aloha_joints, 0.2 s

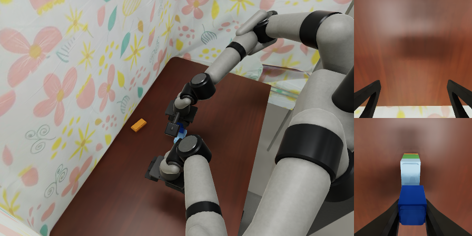R joints -54 36 -75 -115 -10 65 -61, 380 -54 119, 1 0 -100, 100 8 1, 31. L joints -55 73 -75 -141 -6 59 -58, 302 189 170, -1 1 -100, -100 -2 1, 89. Camera 155 460 930, 25 -53 -81, -91 -43 0
[-0.957, 1.277, -1.306, -2.463, -0.110, 1.026, -1.017, 0.99, -0.944, 0.626, -1.317, -2.007, -0.180, 1.139, -1.064, 0.34]

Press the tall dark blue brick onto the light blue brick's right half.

[-0.957, 1.277, -1.306, -2.463, -0.110, 1.026, -1.017, 0.99, -0.933, 0.626, -1.324, -2.001, -0.181, 1.138, -1.057, 0.13]
